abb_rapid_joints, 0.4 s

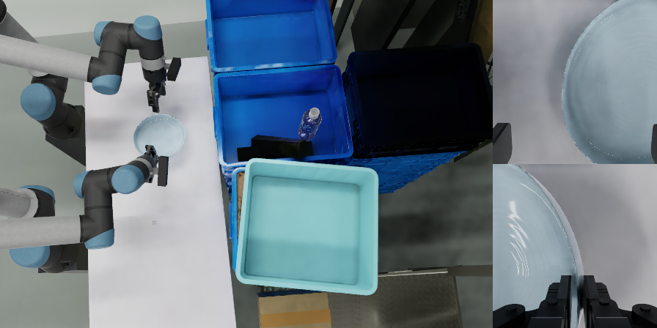R joints -176 -98 124 -124 -64 15, 405 11 97, 8 45 -89, -16 -88 -46, 8. L joints -190 -94 113 -109 -116 1, 435 205 138, -8 -44 -90, -17 -88 44, 85. Camera 692 -389 1435, 2 26 -97, 100 -8 0
T_ROB_R: MoveAbsJ [-176.2,-97.5,124.1,-123.6,-63.8,15.5], vmax, fine, tool0;
T_ROB_R: g_MoveTo 8.0;
T_ROB_L: MoveAbsJ [-190.1,-94.3,113.1,-108.6,-116.2,0.8], vmax, fine, tool0;
T_ROB_L: g_MoveTo 84.9;

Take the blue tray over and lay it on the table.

T_ROB_R: g_MoveTo 0.2;
T_ROB_L: MoveAbsJ [-189.7,-93.8,113.4,-109.4,-117.0,0.6], vmax, fine, tool0;
